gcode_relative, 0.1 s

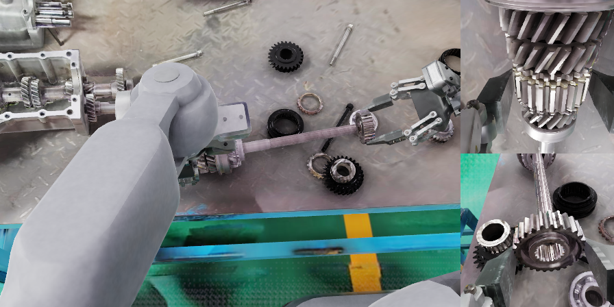R 342 136 76, -7 84 -54, 100 9 0, 57. L 319 448 30, 26 4 -96, -96 -11 -26, 56. Camera 10 389 710, 42 -2 -91, -5 -100 0

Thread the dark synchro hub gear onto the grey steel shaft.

T1 G91 G1 X-0.6 Y1.2 Z0.3 A-0.1 B-0.1 C0.2 S16.4
T2 G91 G1 X0.0 Y0.0 Z0.0 A0.0 B0.0 C0.0 S15.8
